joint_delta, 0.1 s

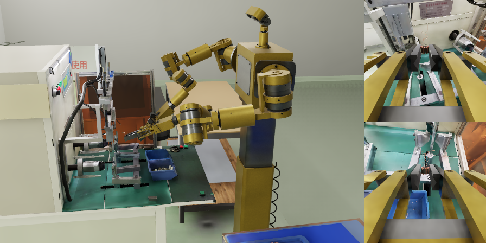R joints -22 84 11 -89 23 100 82, 531 -120 145, 70 0 -71, 7 -100 6, 16. L joints 8 80 31 -106 -10 97 -118, 587 106 238, 92 -13 -36, -17 -98 -8, 15. Camera 513 1776 917, -10 -93 -34, -99 10 0

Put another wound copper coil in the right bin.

R457508591560603486418493 L500500500500500500500493
